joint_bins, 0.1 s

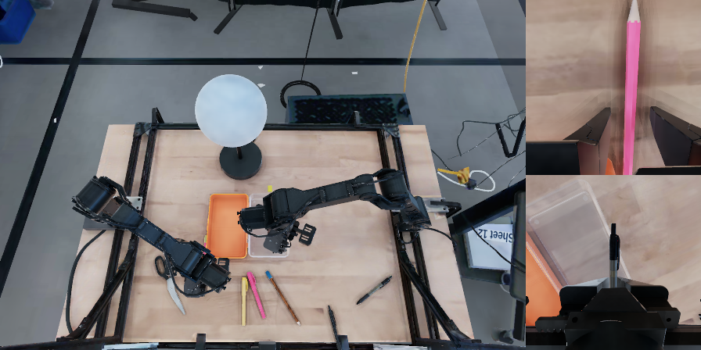R joints 7 124 104 -73 0 -59, -50 -49 95, 1 -5 -100, -40 -91 4, 10. L joints -31 108 60 -44 0 62, -153 199 13, 3 3 -100, 3 100 3, 29. Camera -296 2 1033, 41 1 -91, 1 -100 -1

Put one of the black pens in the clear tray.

121 143 146 124 128 94 1 128 128 128 128 128 128 93
